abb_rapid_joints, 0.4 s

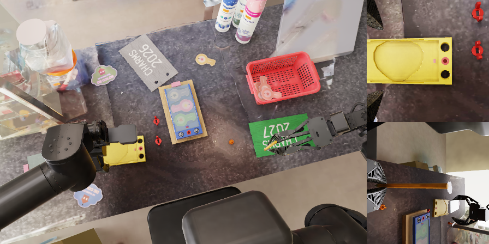R joints 51 -56 -45 -131 -39 7 78, 234 -229 124, -1 88 -48, 100 1 -1, 6. L joints -116 65 -121 -136 21 58 -62, 363 259 43, 1 0 -100, -99 13 0, 94. Camera 166 54 931, 25 -6 -97, -25 -97 0
T_ROB_R: MoveAbsJ [51.4,-55.7,-45.3,-131.1,-39.1,6.9,77.8], vmax, fine, tool0;
T_ROB_R: g_MoveTo 6.4;
T_ROB_L: MoveAbsJ [-116.3,65.2,-121.1,-135.5,21.5,58.4,-62.3], vmax, fine, tool0;
T_ROB_L: g_MoveTo 93.9;

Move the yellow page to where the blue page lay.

T_ROB_R: g_MoveTo 0.0;
T_ROB_L: MoveAbsJ [-114.9,65.0,-121.2,-135.1,21.8,58.3,-60.8], vmax, fine, tool0;
T_ROB_L: g_MoveTo 94.6;
